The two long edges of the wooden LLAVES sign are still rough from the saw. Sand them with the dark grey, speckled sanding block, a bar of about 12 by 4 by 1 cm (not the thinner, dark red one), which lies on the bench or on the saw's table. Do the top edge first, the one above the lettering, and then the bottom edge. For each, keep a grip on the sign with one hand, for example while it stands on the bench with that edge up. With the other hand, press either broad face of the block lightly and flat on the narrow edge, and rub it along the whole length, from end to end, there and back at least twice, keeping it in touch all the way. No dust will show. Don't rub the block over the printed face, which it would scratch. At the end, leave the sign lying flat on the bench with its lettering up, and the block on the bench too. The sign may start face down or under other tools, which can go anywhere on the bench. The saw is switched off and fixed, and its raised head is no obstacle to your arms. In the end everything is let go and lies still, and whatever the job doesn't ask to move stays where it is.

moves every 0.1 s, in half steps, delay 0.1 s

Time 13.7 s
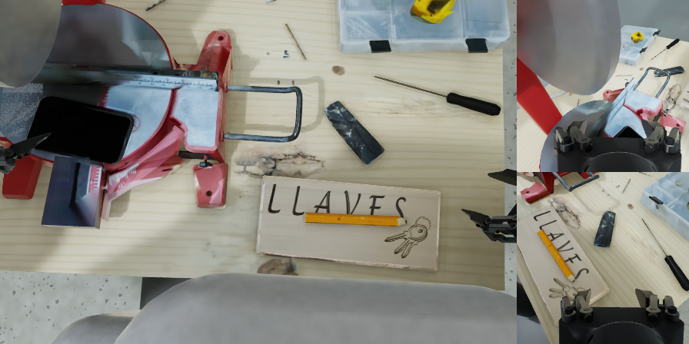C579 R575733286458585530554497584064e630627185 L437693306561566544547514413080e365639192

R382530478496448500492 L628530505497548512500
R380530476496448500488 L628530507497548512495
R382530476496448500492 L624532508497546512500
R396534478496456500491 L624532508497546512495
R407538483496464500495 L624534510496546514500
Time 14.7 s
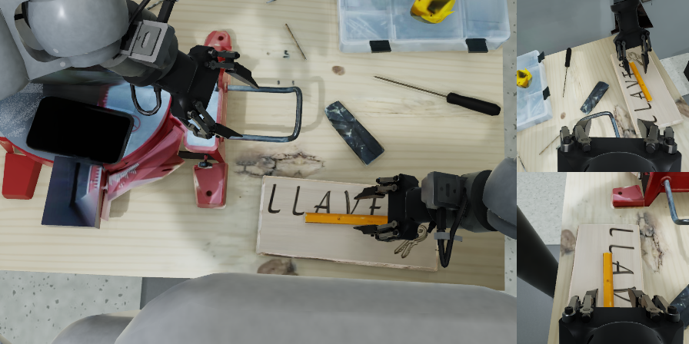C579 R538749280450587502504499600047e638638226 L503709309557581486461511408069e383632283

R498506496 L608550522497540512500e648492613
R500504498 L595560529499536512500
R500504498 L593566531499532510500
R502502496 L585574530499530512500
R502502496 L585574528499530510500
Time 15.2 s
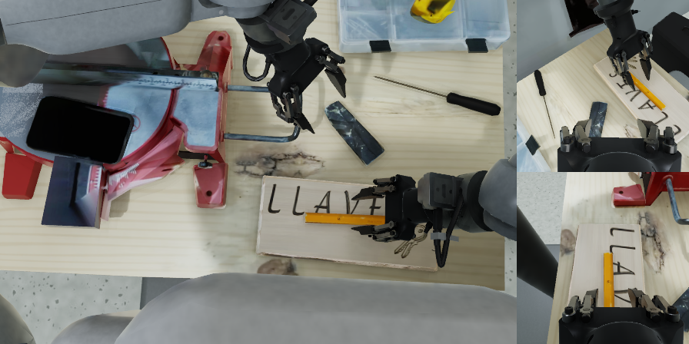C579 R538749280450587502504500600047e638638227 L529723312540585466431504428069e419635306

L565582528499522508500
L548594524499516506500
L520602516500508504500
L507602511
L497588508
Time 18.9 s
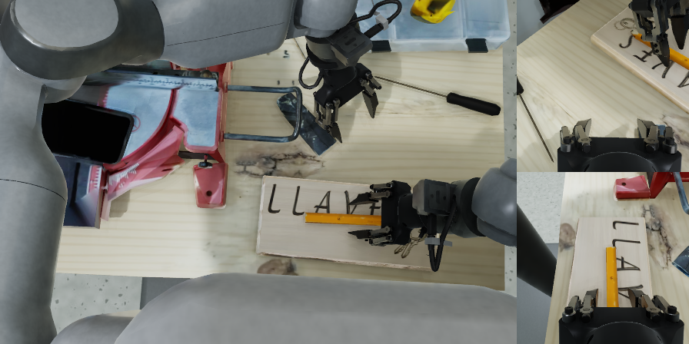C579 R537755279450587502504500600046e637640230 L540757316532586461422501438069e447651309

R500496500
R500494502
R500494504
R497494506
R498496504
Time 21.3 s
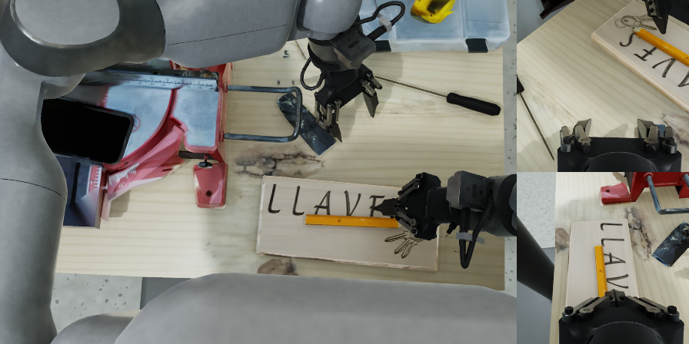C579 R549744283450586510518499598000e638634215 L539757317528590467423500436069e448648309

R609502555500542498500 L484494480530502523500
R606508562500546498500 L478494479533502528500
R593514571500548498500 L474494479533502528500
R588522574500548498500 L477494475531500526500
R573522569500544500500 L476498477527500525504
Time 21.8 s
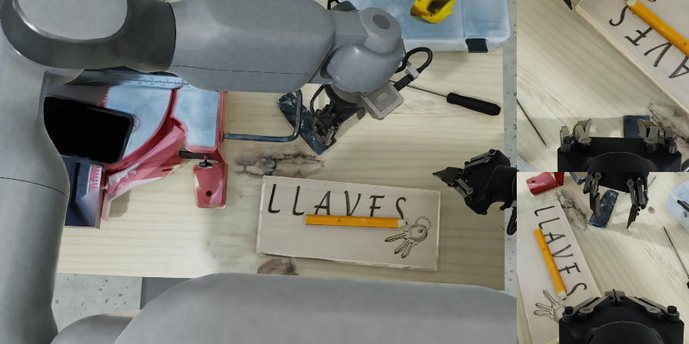C579 R573746299458586529556499583000e637632207 L532755315503600497423501436069e451646309

R563522564498540500500 L481502476524500521500
R541516543498526500500 L488504483515500512500
R525510527500514500500 L492502483507500507500
R511506511500506500500 L494498497
R506504503 L501500492
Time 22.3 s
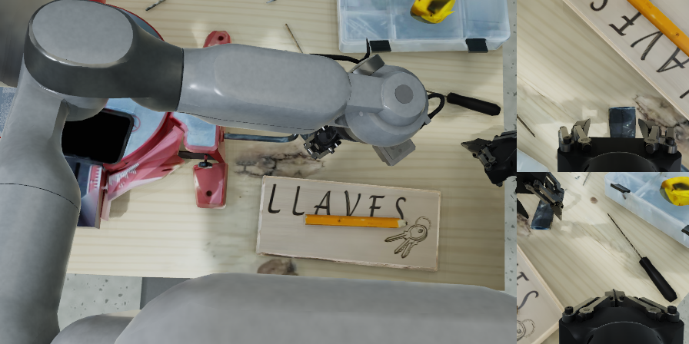C579 R582749309465586537572499569000e638633210 L529756313492599511422500437072e451659306

hold
hold
hold
hold
hold
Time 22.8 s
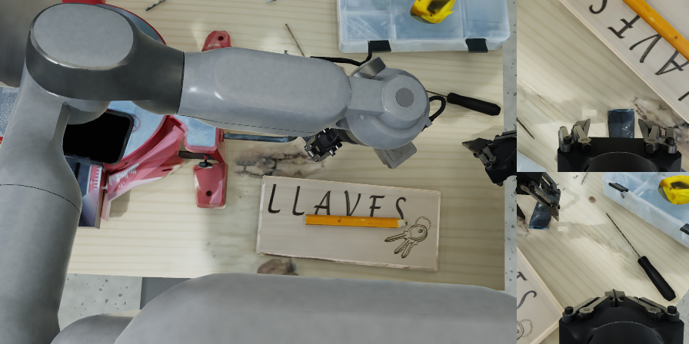C579 R582750309465586537572499569000e638633210 L529756313492599511423500437072e451660306

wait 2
L498504500
L498508500
L498510500
L498510500
L498508502
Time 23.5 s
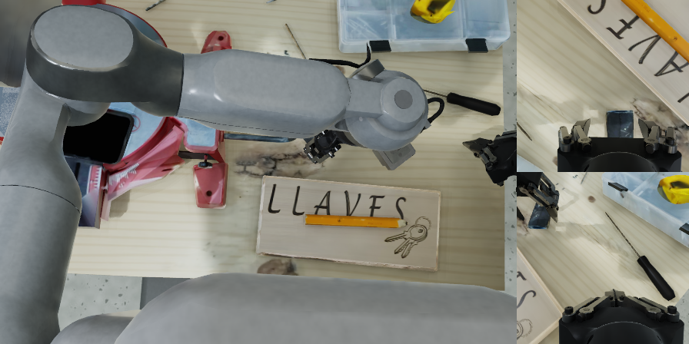C579 R583750309465586537572499569000e638633210 L528757312492599511423500437072e451661306

L498510502e502496502
L500510502e502498500
L500510502
L500510500
L500508500
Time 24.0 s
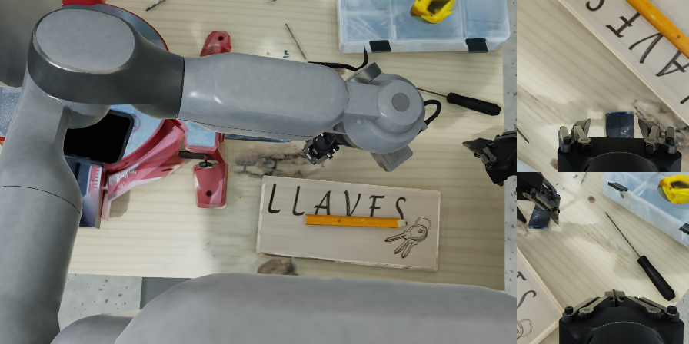C579 R582750309465586537572499569000e638633210 L528759312491599511423500436072e451662305

L502508502
L502508502
L502510500
L502510502
L502508500
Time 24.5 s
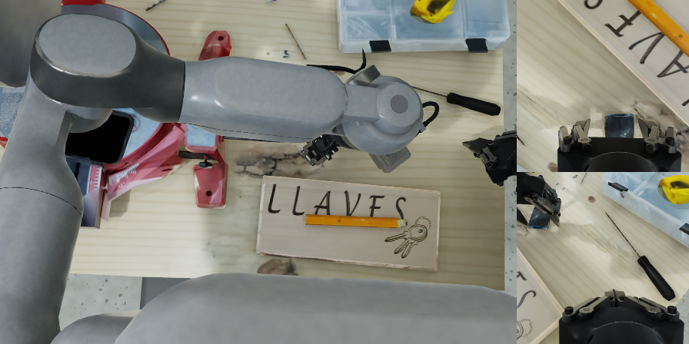C579 R582750309465586537572499569000e638633210 L528761312491599511423500436073e451664305

L500500500
hold
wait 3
L498498502500500500477
L496494504500500500477
R500500500500500500515 L496496504500500500460e501478508
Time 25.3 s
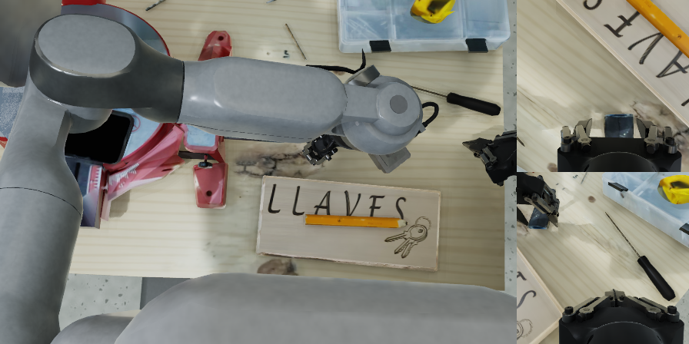C579 R582750309465586537572499569000e638633210 L528760312491599511423500436055e450664305

R500500500500500500515 L498496502500500500471e501478508
R500500500500500500512 L498498504502500500482
L502498500500500500491
L502498500500500500491
L500500500500500500491
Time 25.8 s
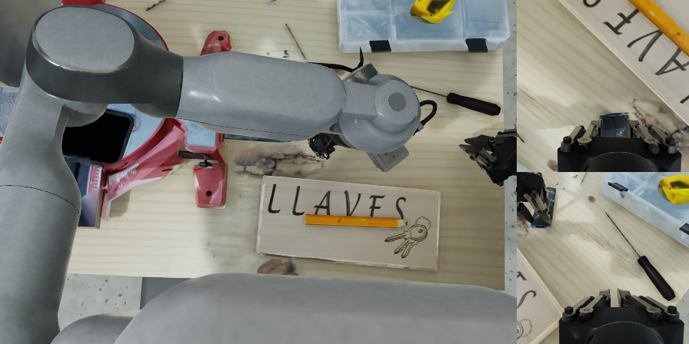C579 R582750309465586537572499569014e638633210 L527760312491599511423500436035e450661306

hold
R500500500500500500516
R500500500500500500516
R500500500500500500511
hold
hold
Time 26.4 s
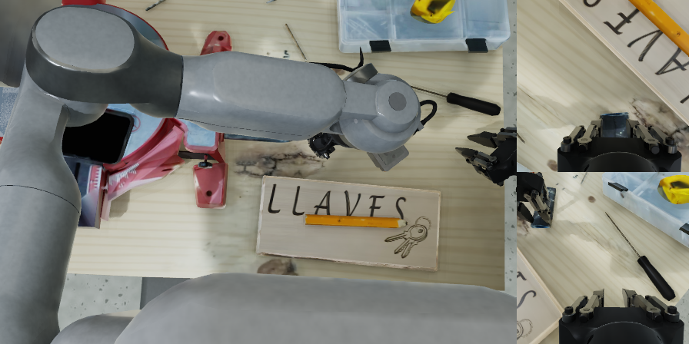C579 R582750309465586537572499569029e638633210 L527760312491599511423500436035e450661306

hold
hold
R500500500500500500516
R500500500500500500516
R500500500500500500510
hold
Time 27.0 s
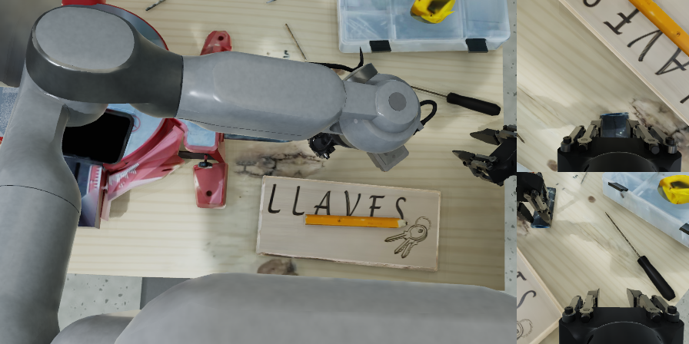C579 R582750309465586537572499569044e638633210 L527760312491599511423500436035e450661306

hold
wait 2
L506500499496500498490
L510500497494502495490
L521500496489500491490e499484506
L529502493483500486490e499480506
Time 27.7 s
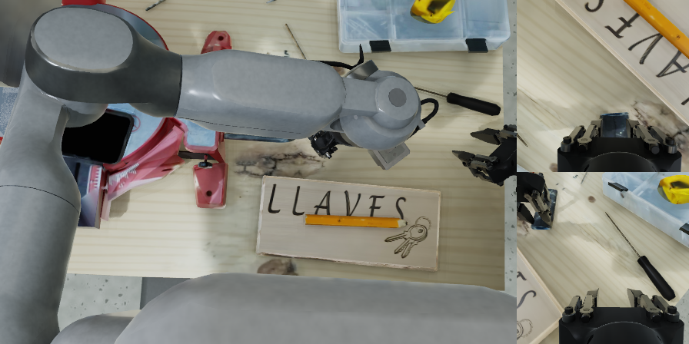C579 R582750309465586537572499569044e638633210 L530760310496600505422500437035e450662306

L534498500482502484490
L539500494476502481490
L541502493472500479490
L539502492472500479490e498492502
L537502494470500477490e501484506
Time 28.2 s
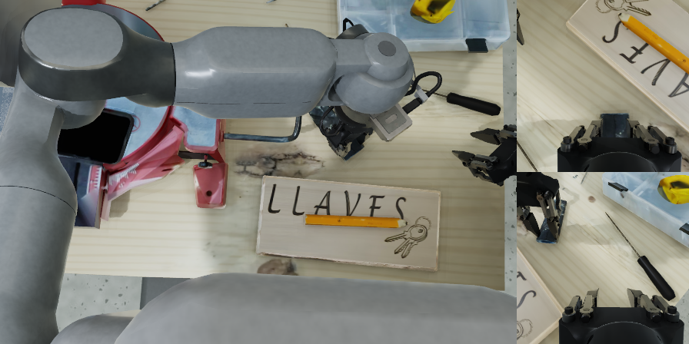C579 R582750309465586537572499569044e638633210 L541760307514597482421500439035e448663305

L532500502472500479490
L528504501474498481490
L525504497474498483490
R489498493500494500462 L516504498481500488490e512490503
R479498486500488500462 L510504501491498493490e515474508
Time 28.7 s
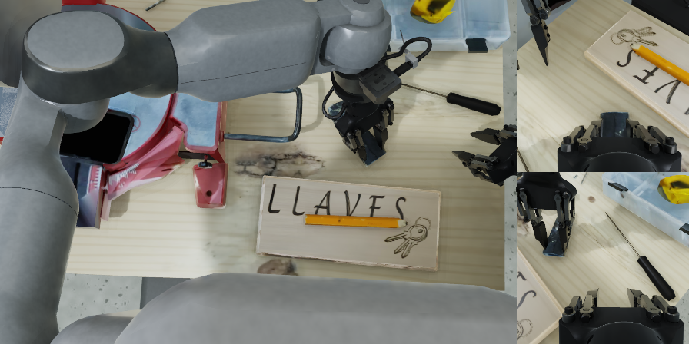C579 R582750309465586537571499570033e638633210 L549759305530587460420500439035e449663305

R453494467500474500480 L499504506498500498514
R433492450498460498500 L498504504500500500507
R413488436498450500517 L498502502500500500523e504490502
R401486430500444500514 L498502502500500500518e504490502
R398488426500442500521 L495502507500500502515
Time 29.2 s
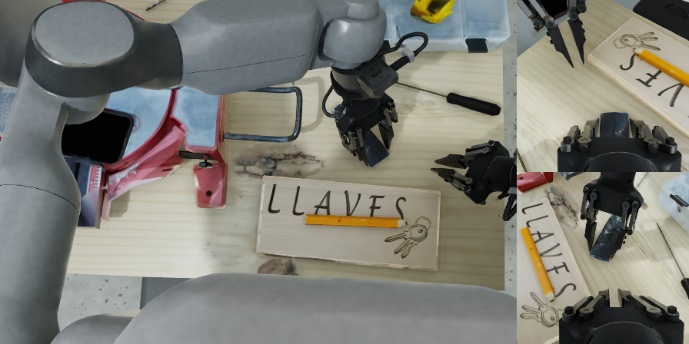C579 R565748296455587521541499591022e638633212 L549760306531586460420500440057e450660306

R397488428500442500515 L493500509500500500505
R407496437500454502516 L486500521
R412502444500464502509 L476502532e497474508
R429514454498478500506 L471502539e501468510
R444520463498490500500 L469502543
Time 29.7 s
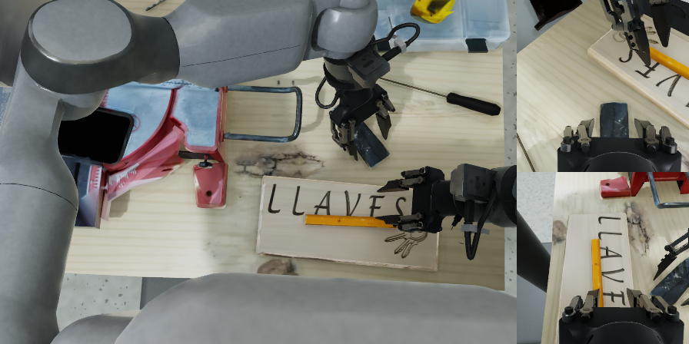C579 R544748282451587504506499600043e638636221 L545760311531586460420500440061e450658307

R463518476 L479502528
R476512481 L484500518
R489506491 L491500507
R497502494 L496500504e504488502
R500502496 Le506490503
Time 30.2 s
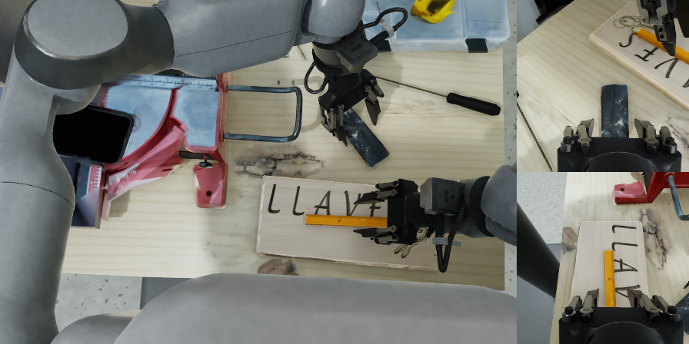C579 R539750279451587503505499600044e638638226 L542760314531586460420500440061e449656307

R500502496 L498500504
hold
hold
hold
hold
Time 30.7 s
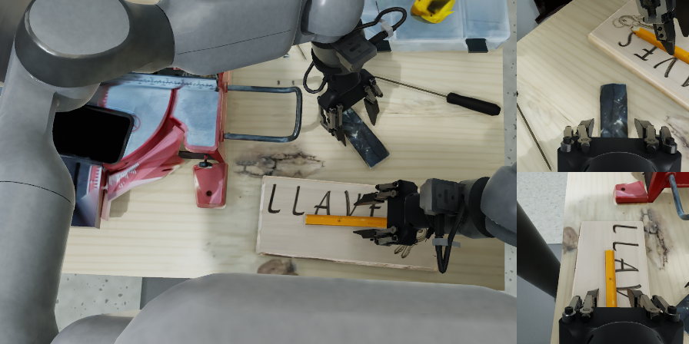C579 R539750278451587502505500600044e638638226 L542760315531586460420500440062e449655308

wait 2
R500504500 L500502500
R500510500
R498518498
R500524498
R500520498
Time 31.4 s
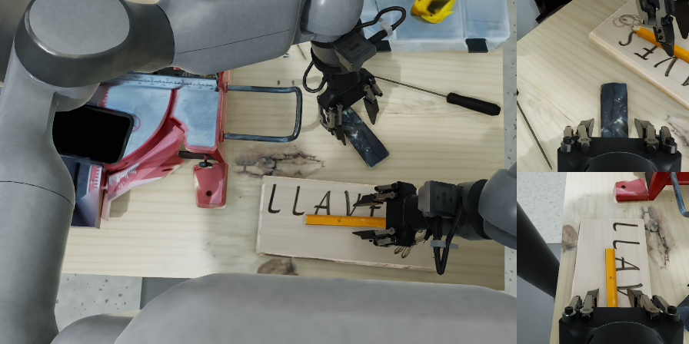C579 R538753278451587503505499600044e638638227 L542760315531586460420500440061e449655308

R500516500 Le510488503
R498510502 L500502500500500500484e510488503
R500504500 L498502504502500502484
L500500502500500500489
hold
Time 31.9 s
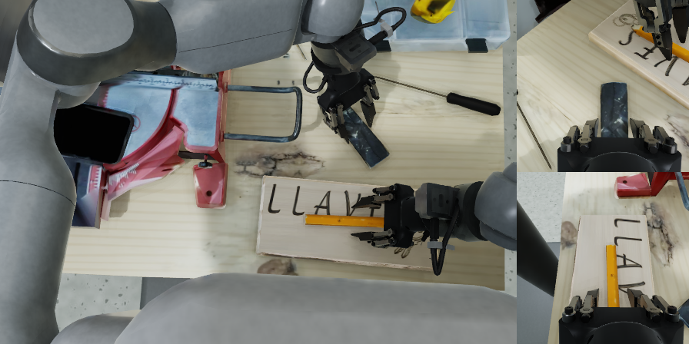C579 R538755278451587503505500600044e638639229 L542760315531586460420500440046e450654308

hold
hold
hold
R500500502500500500481 L502500500500500500479
R500500500500500500481 L500500500500500500479
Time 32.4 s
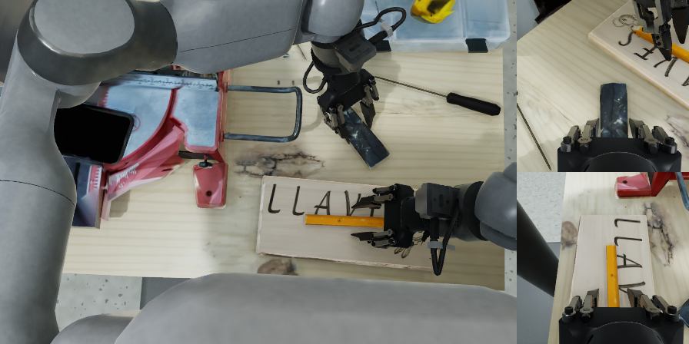C579 R538755278451587503505500600039e638639229 L542760315531586460420500440040e450653308

R500500500500500500486 L500500500500500500486
L500500500500500500495
L500500500500500500494
L500500500500500500494
L500500500500500500505
R500500500500500500475 L500500500500500500490
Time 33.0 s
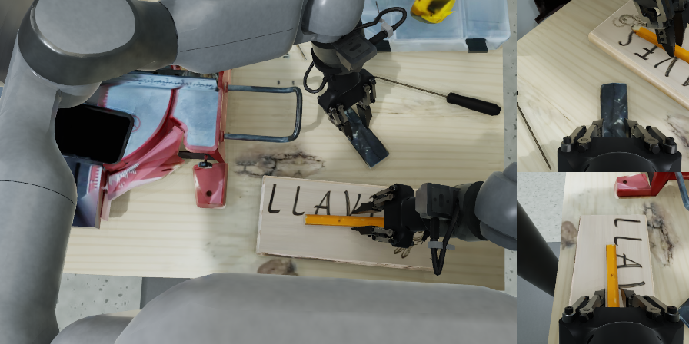C579 R538755278451587503505500600025e638639229 L542760315530586460420500440031e451653308

R500500500500500500474
R500500500500500500485
R500500500500500500488
R500500500500500500488
R500500500500500500488
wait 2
R500492500 L500490500
R500484500 L500480500
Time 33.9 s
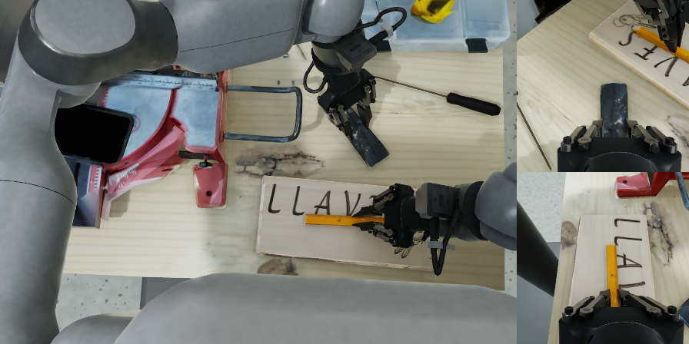C579 R539755277451587502504500600013e638639228 L542760315531586460420500440031e450652308

R500468504 L500454500
R499456506 L500434500
R499460506 L502422500
R499470506 L500424498
R500484504 L500444498
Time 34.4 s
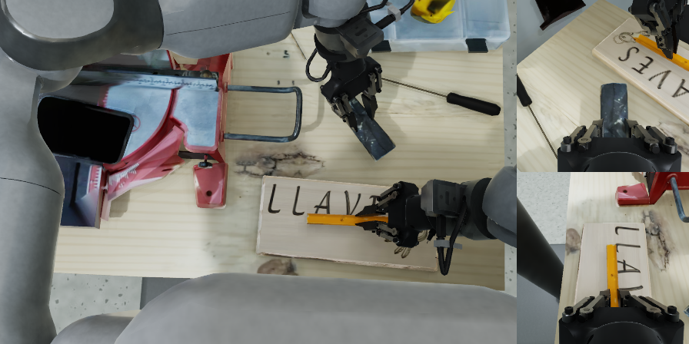C579 R539748277451587502504500600013e638637224 L542745315531586460420500440031e447645310

R500492504 L500466498
R500496502 L498486496
R498496504 L498494498
R498496504
R498496502
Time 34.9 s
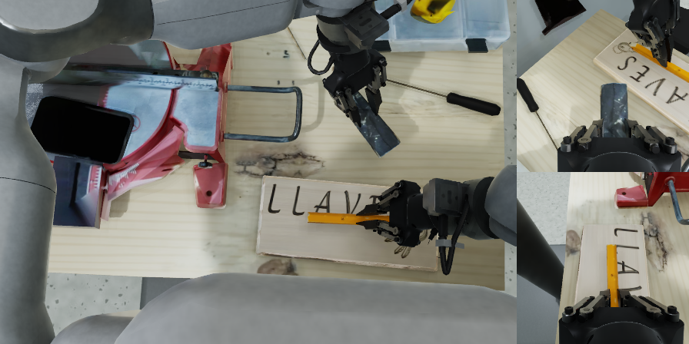C579 R539747278451587502505500600013e638637223 L542740315531586460420501440031e445642310

hold
hold
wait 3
R511500505500504500490 L500488500
R521500508500506500490 L500474502
R550498520500514500490 L490448513
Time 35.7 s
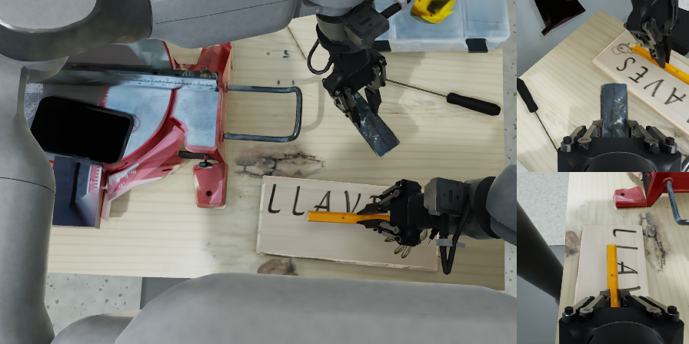C579 R540746278451587503506500600013e638636221 L542738315530586460420500440031e444639310

R571498530500522500490 L477430522
R596500541500530498490 L459418544502504500490
R606498544500534498490 L445416556502506500490
R604502556500540498490 L444424564502504498490
R597508563502544500490 L447436562502504498490
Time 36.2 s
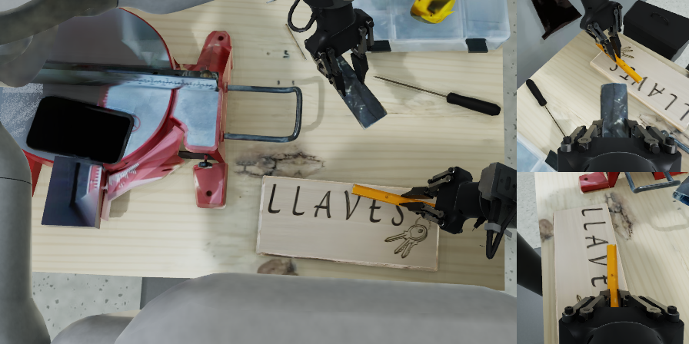C579 R560746288453587515532501595013e638633210 L531719325529586459418500443031e438631310

R590516575502546498490 L463458544
R584520576500550498490 L478474530
R568526572498546500490 L491490511
R559532565498538500490 L497496506
R541540545500526498490 Le510482499
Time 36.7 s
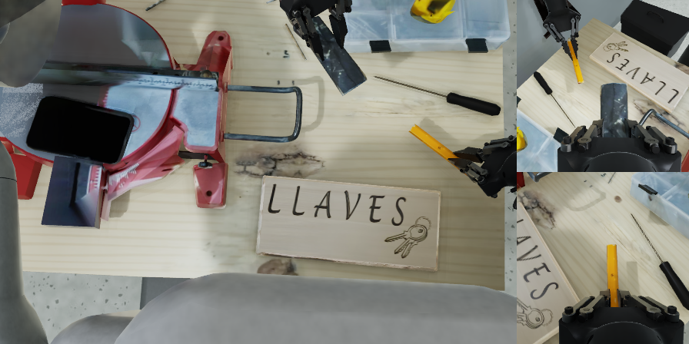C579 R580750307463587534567500574013e638633210 L525712331529587459417500444031e435627310

R525544527500516498490 Le510480499
R507542507498506500490 L498502504
R502538498
R499526494
R501518494
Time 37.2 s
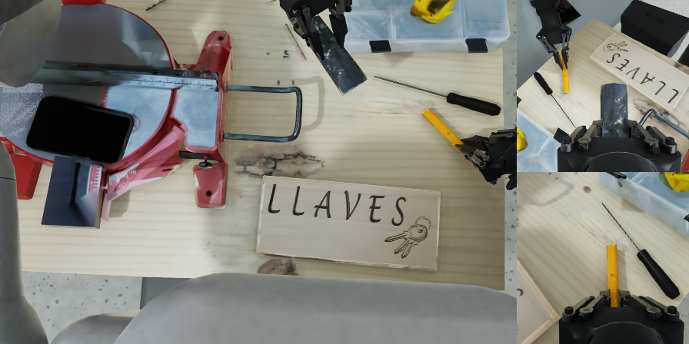C579 R583758311466587536572499569013e638635217 L525712331529587459417501444031e435624310

R500510496498500500514
R500506498500500500508 Le508488499
R500504498500500500505 Le508490499
R500506496
R501506494
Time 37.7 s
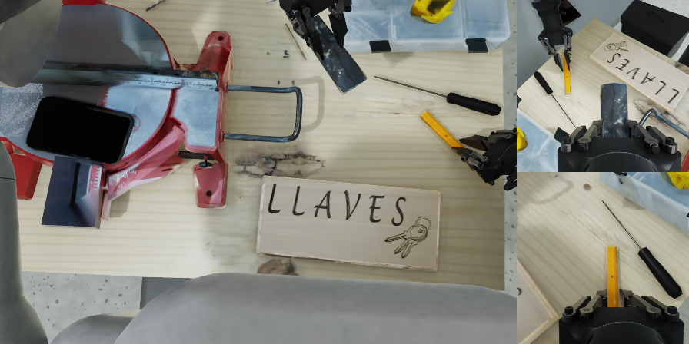C579 R583759311466587536572499569020e638635217 L525712331529587459417501444031e436623310

R500504496
R500500500500500500517
R500500500500500500517
R500500500500500500512
hold
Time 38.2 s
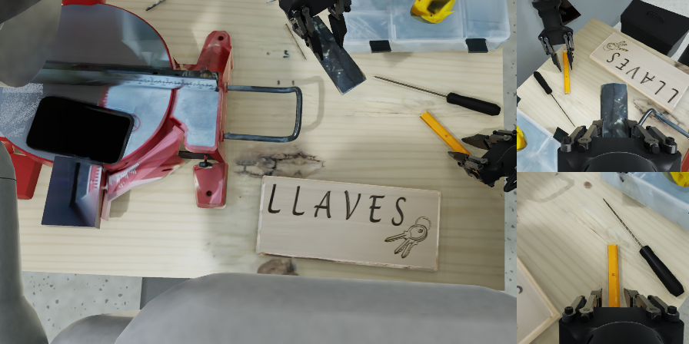C579 R583759310466587536572500569036e638635217 L525712331529587459417500444031e436623310

hold
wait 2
R500492500
R500482500
R500462502502496500500
R498444504506494499500
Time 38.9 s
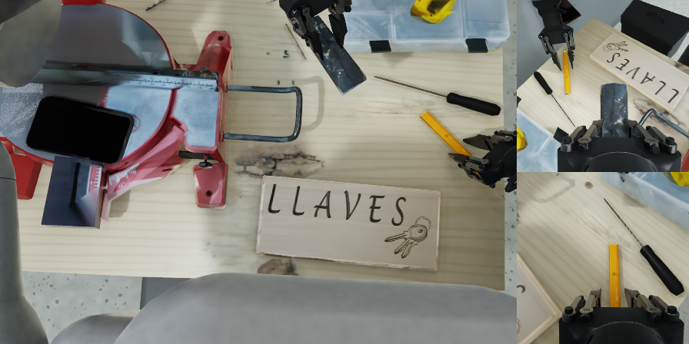C579 R583756309465587535571500570036e638634215 L525712331529587459417501444031e436623310

R494444503515482494500
R488450499521468492500
R483468492529456489500 Le508490499
R481480490534448486500 Le510488499
R476492477532444486506
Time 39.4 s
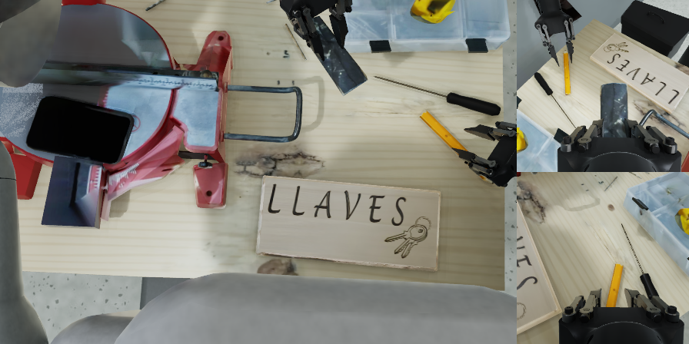C579 R579746309460582542544477587036e637632207 L525712331529587459417501444031e436622310

R478494479534444486506
R480496480534444484506
R482496480534444484500
R480494482534444484500
R482496484534444484500
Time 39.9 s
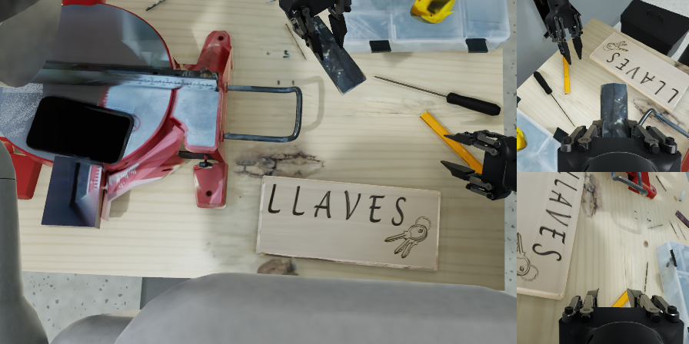C579 R572744305448574543490445583044e637631205 L525712331529587459417500444031e437622309

R481494486534444484505
R481496486534444484505
R478494485534442486505
R477492487534442486500
R479492492536444484500
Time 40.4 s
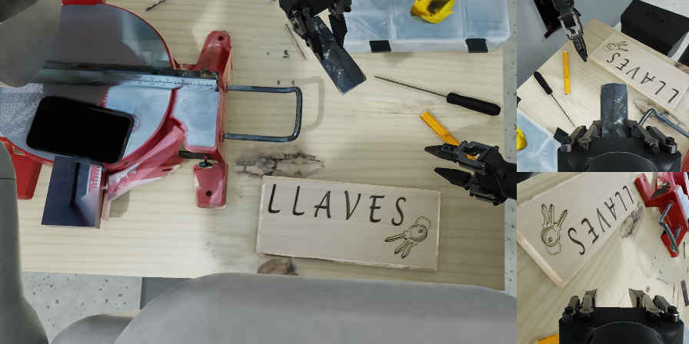C579 R566742300437569535445429544049e637631207 L525712331529587459417501444031e437621309

R477490491536444484500
R477494491534446486500
R480496498532450487500
R486508500523464491505 Le508492499
R490514503515478494505 Le508492499
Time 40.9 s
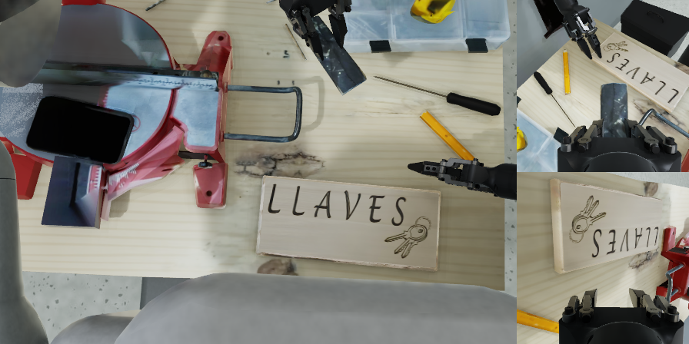C579 R561742298432569524428431494051e638633211 L525712331529586459417501444031e437621309

R494518499506490497500
R498516500
R500510500
hold
hold
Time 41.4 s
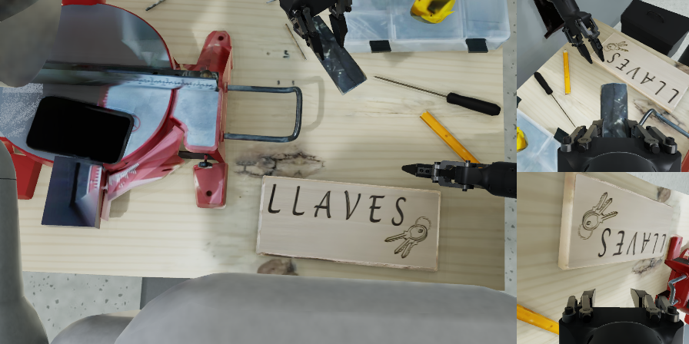C579 R561745298432569523427432489054e638634215 L525712331529587459417501444031e437620309

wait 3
R500506500
R498512498
R496526496
R497536494
R496538483
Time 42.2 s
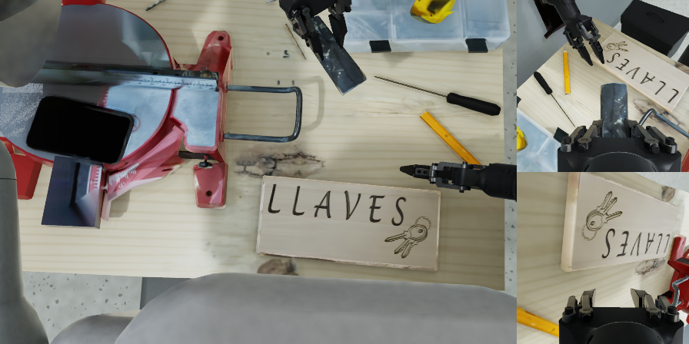C579 R560749298432569524427432488054e638634216 L525712331529587459417501444031e437620309

R497534477
R500520466496506502500
R503508458494512501500
R508502445490520501500
R514502431488524503500
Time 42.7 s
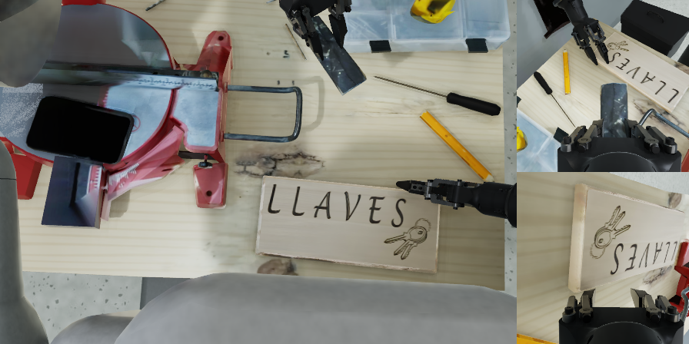C579 R561753290433570527427432496054e638633213 L525712331529587459417501444031e437620309

R515502423485530504500
R515504421486532502500
R509502419486532502500
R505502418487532505500
R502502428489528505500
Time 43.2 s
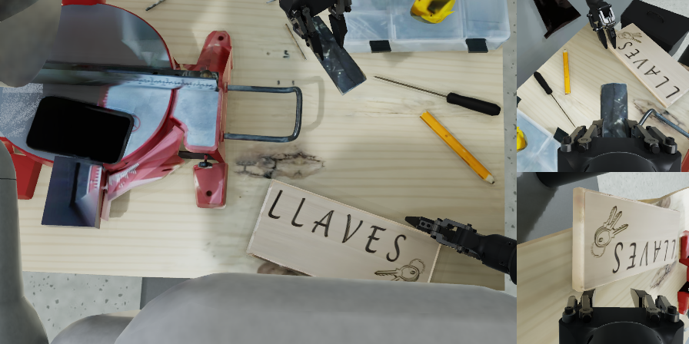C579 R563753274440570538432430522054e636626200 L525712331529587459417501444031e437620309

R499502437492524503500
R505500456493514505500
R510500467495508507500
R535498478500504514500
R551498474501500522500
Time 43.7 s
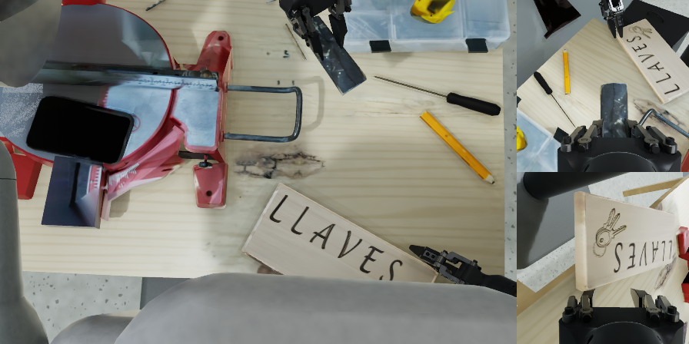C579 R565752264438566543441425531054e634623197 L525712331529587459417501444031e437620309

R561508461505500527500
R550512451510500533500
R522524428516498538500
R499532419520498540500
R478538411516492538505
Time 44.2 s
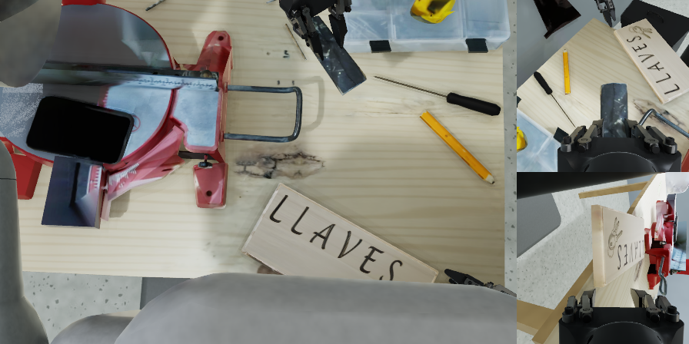C579 R576751254424535555469406517054e637634211 L525712331529587459417501444031e437620309

R462542405512486536505
R461536421505488527500
R490518450508500519500e498552375
R508512465505502511500e500528397
R515508474504502504500e500512428
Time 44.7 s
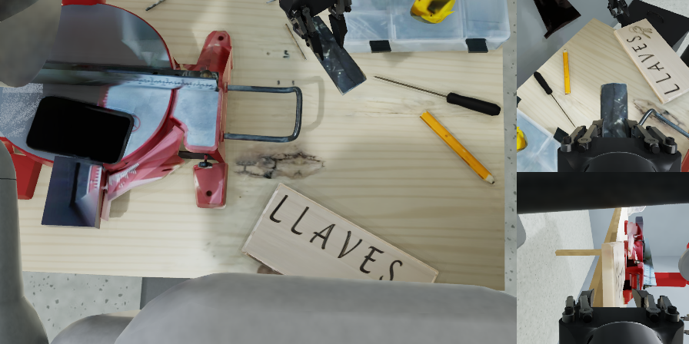C579 R568756243415515551487401509058e635657226 L525712331529587459417501444031e437620309

R516506482e501504458
R511504491
hold
hold
hold
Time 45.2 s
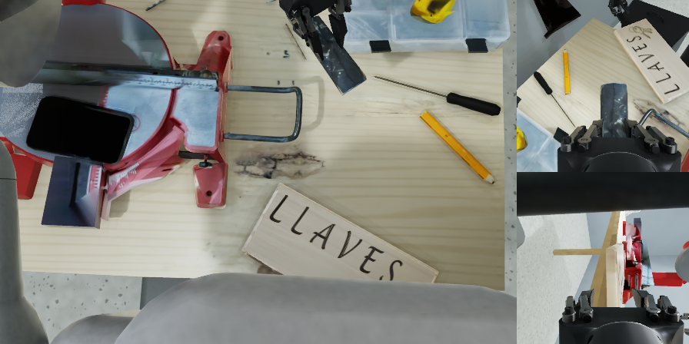C579 R570757240416515551487401508058e635659217 L525712331529587459417501444031e437620309

hold
R495500506
R489500509502500504500
R476502515505498509495
R465504520507498511495
R459506526507498513490
R453506527508496515492
